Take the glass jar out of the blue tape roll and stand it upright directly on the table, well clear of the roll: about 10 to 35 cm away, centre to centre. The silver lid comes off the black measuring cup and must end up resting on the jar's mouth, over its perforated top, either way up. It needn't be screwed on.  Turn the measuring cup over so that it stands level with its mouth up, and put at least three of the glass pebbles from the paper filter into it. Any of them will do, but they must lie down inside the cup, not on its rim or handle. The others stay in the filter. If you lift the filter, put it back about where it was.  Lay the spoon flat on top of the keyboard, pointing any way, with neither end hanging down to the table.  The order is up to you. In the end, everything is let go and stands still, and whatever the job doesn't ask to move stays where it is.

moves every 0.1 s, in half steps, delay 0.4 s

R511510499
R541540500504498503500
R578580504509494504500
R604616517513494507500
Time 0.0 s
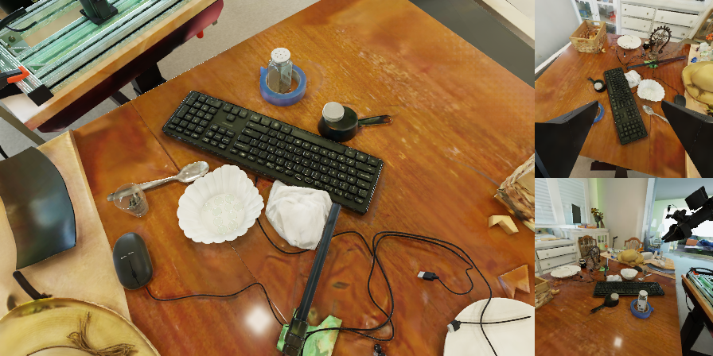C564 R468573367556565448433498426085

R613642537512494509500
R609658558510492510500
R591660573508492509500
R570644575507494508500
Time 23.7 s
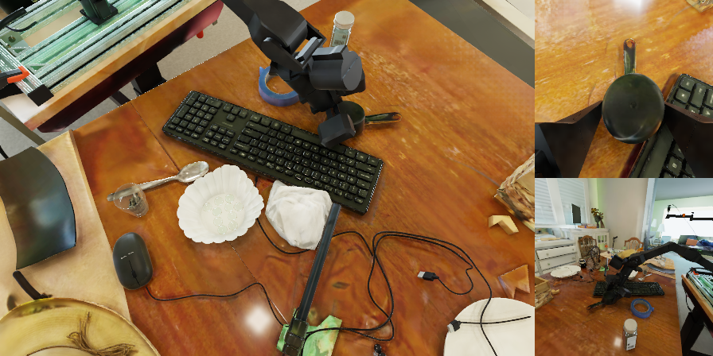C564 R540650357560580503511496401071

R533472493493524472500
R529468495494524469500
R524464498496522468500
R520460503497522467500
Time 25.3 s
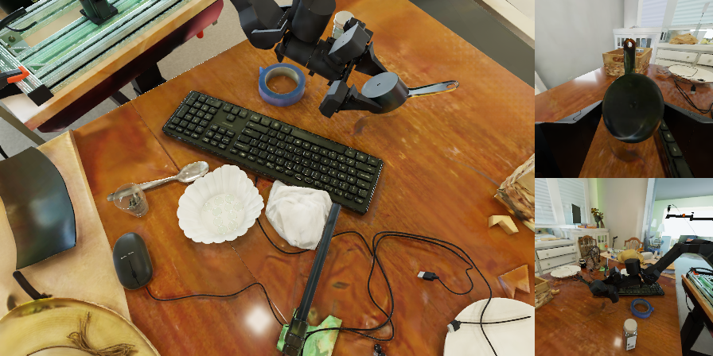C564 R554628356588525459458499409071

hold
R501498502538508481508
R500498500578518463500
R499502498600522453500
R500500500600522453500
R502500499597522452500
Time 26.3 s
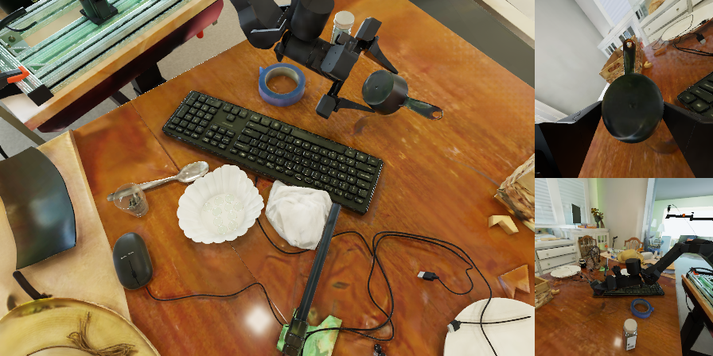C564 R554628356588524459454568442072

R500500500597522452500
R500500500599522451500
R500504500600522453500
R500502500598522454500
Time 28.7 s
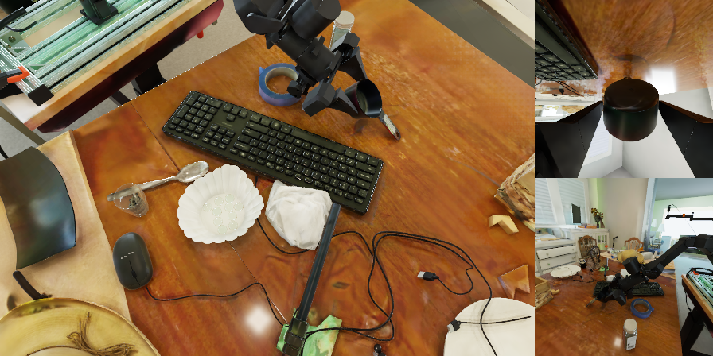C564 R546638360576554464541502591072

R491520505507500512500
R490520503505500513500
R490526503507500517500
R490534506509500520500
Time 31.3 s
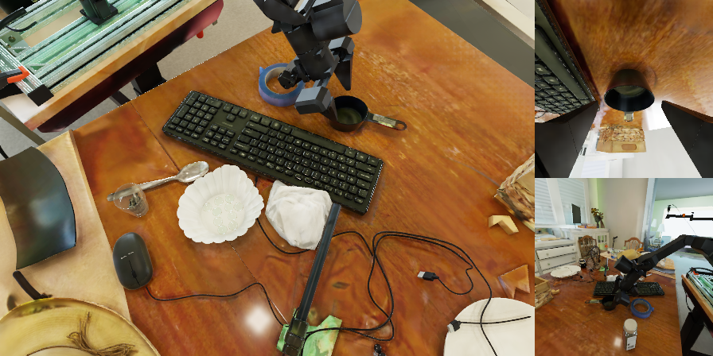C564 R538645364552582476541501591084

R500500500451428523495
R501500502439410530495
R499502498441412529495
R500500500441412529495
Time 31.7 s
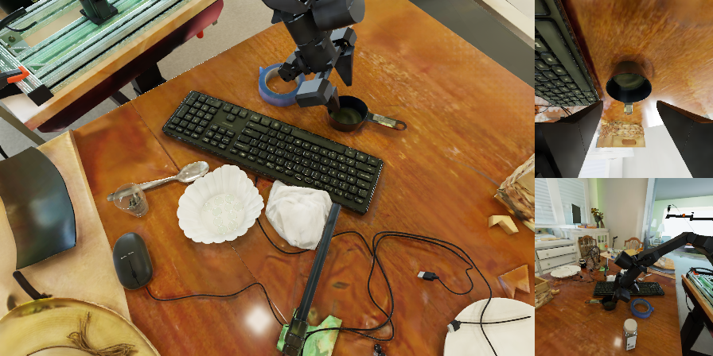C564 R538641364552582476538504592072

R498504501439410530495
R500502500439410530495
R500502500441412529495
R500500500441412529495
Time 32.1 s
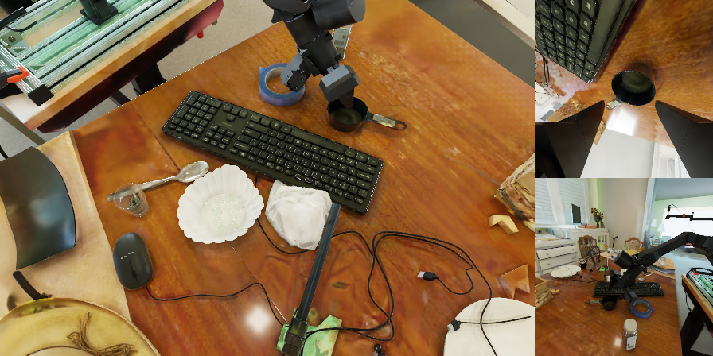C564 R538640364552582476477541588062

R498502501439410530495
R500502500441410529495
R500502500441412529495
R500502500441412529495
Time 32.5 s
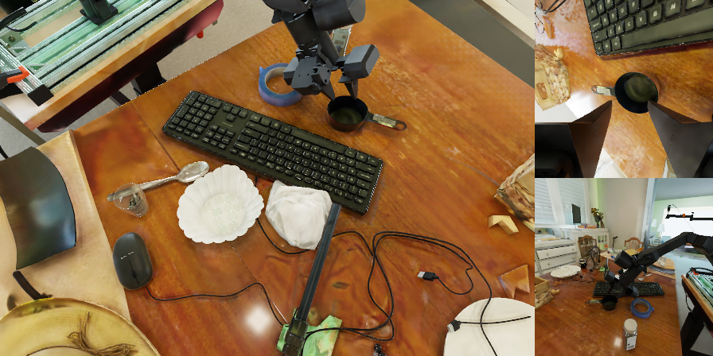C564 R538641364552582476425557534052

R498502501439412530495
R500502500439410530495
R500500500441410529495
R499500498464446518496
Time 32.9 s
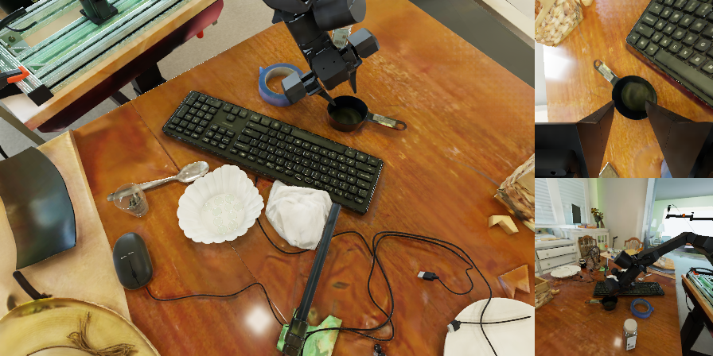C564 R538641364552582476417540461037

R500500500488484507495
R500500500502502499495
hold
R497504499500500500495
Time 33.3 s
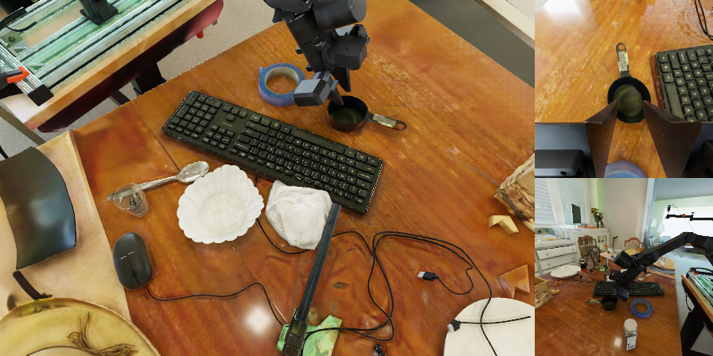C564 R538641364552582476455502411030

hold
hold
hold
hold
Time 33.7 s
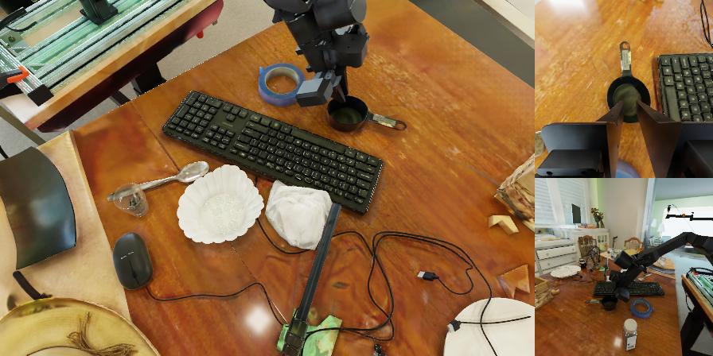C564 R538641364551582476458500409020

R486500480501504502500
R445502430505516509500
R391504371508532514500
R337506332513544518500
R300506328516550521500
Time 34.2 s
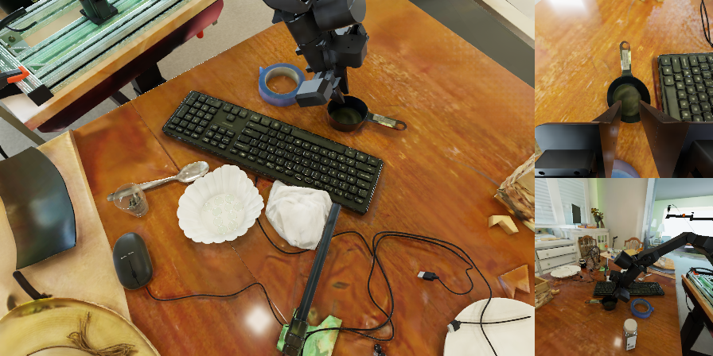C564 R538641363551582476457500410023

R282502349519552521500
R288500380519548517500
R326500419517538514500
R390498456511524508500
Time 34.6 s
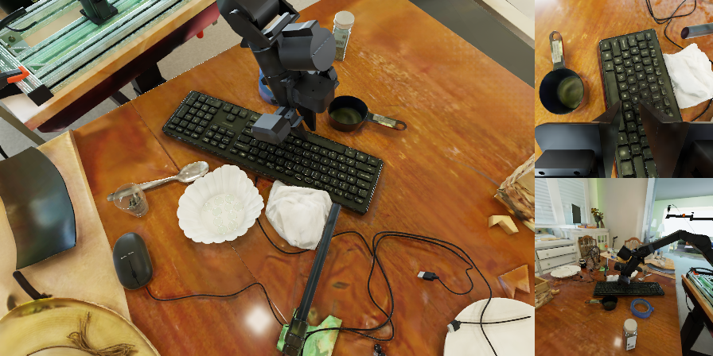C564 R513642338536589471438500422023

R457500485504510503500
R494500497
hold
hold
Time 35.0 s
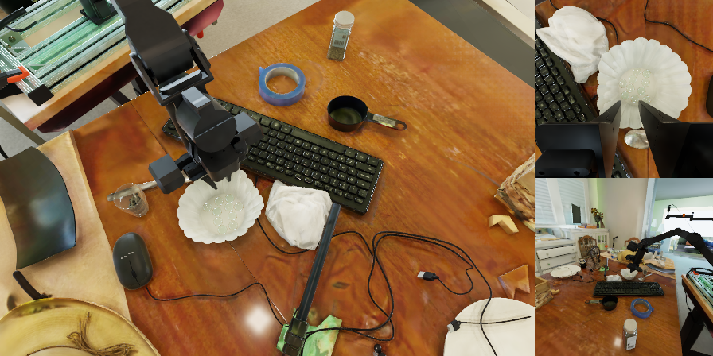C564 R475641316517595474417500444023

hold
hold
R501510493502502499500
R503516485500504500500
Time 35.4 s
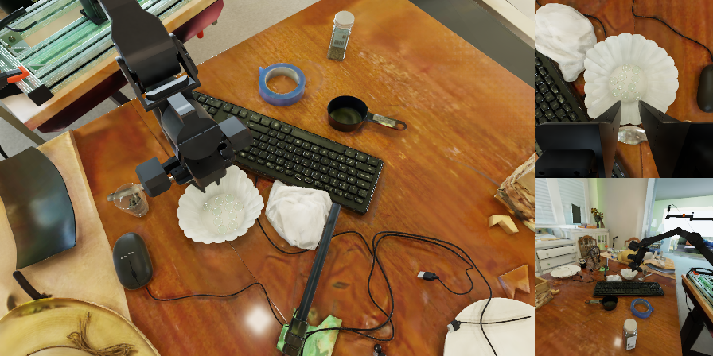C564 R473641315516595474416500446023

R503524480500506500500
R505524481500506500500
R504524479500506500500
R502516483
R501518486500506500500
R504520482500506500500
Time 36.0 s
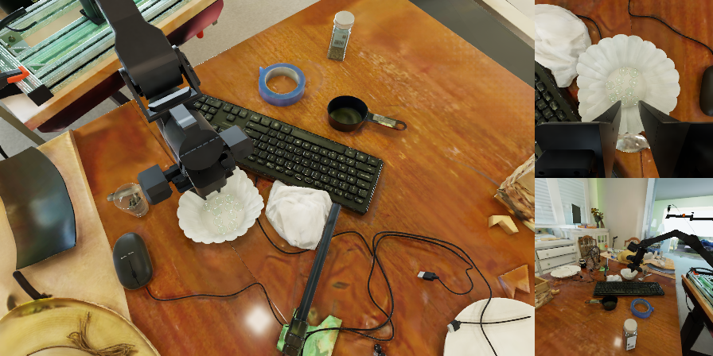C564 R473644312516595474414500448023

R503524480500506500500
R502522478500506500500
R503522480500506500500
R503518485500506500500
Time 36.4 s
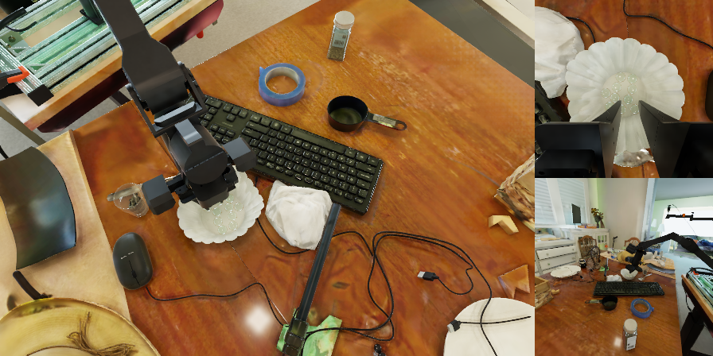C564 R474648308515595473412500452023

R501520493
R501526497
R500522500
R500514500
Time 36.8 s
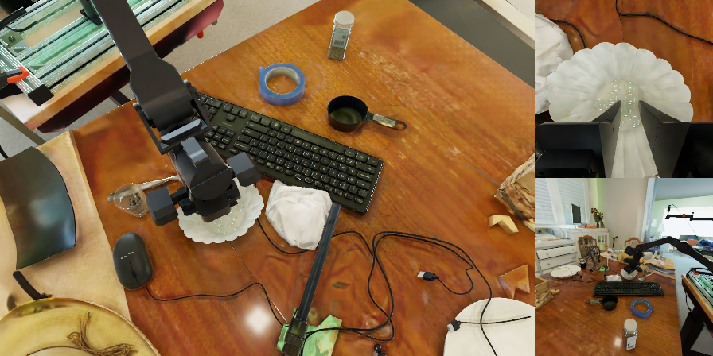C564 R474653305514595472411500455023

R500506500500500500495
R500502500500500500495
R500502500502500499492
R500502500502500499493
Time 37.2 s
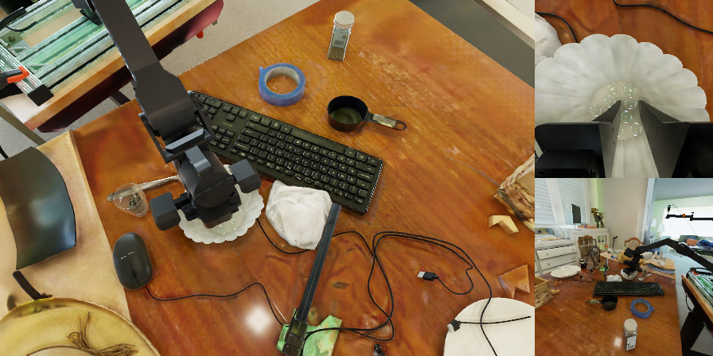C564 R475657304513595472410500456023

R498504501500500500495
R498502501501500502494
R499502503501500502495
R500502500500500500495
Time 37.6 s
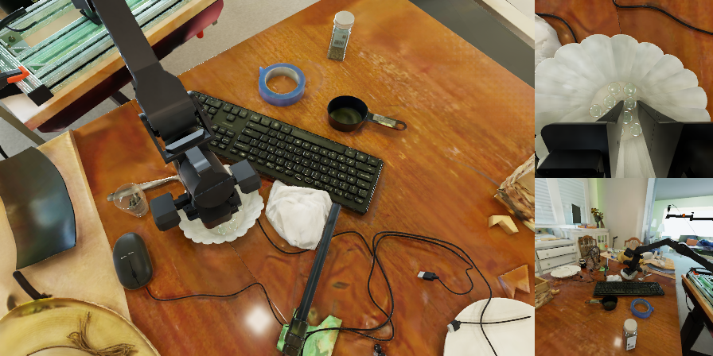C564 R475657304514595472410500456016

R500492500500500500506
R500480500
R499470503
R502466503499498498500
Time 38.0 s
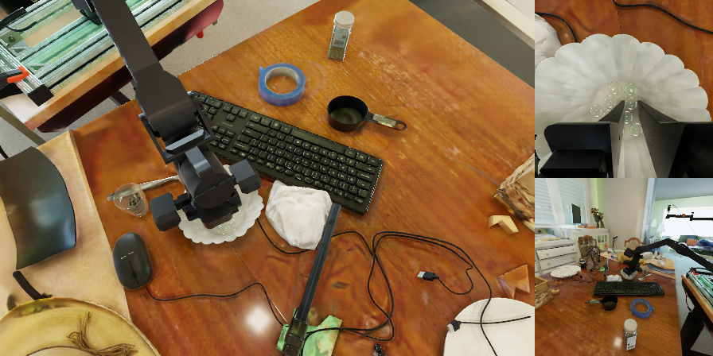C564 R475657304513595472410500456014

R503464505499496498500
R501466506
R502472503
R502474503498496501500
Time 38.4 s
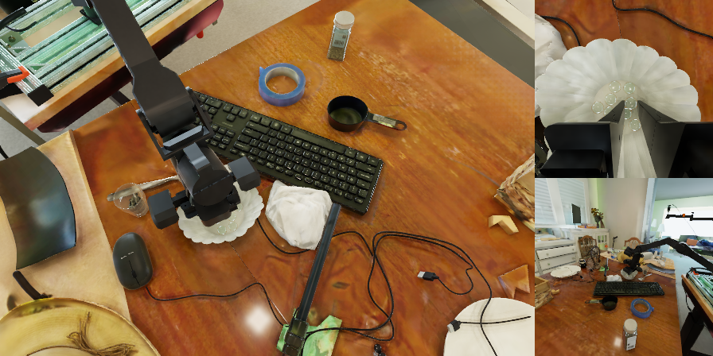C564 R474654305513595473410500456014

R500470504
R501466506
R502466503499498498500
R504474503
